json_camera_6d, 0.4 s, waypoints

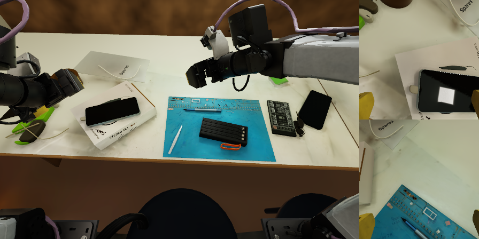R 73 -145 531, -51 -9 86, 80 -42 43, 94. L -314 -56 459, -2 -2 100, 85 -53 1, 94. Camera 512, 1 -56 -83
{"right": {"position": [0.073, -0.145, 0.531], "rotation": [-0.323, -0.901, -0.290, 0.800, -0.424, 0.425], "gripper": 0.094}, "left": {"position": [-0.314, -0.056, 0.459], "rotation": [-0.528, -0.848, -0.032, 0.849, -0.529, 0.006], "gripper": 0.094}}

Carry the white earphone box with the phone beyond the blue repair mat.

{"right": {"position": [-0.079, -0.059, 0.527], "rotation": [-0.252, -0.803, -0.540, 0.541, -0.579, 0.610], "gripper": 0.094}, "left": {"position": [-0.296, -0.018, 0.503], "rotation": [-0.798, -0.589, -0.129, 0.603, -0.788, -0.129], "gripper": 0.094}}
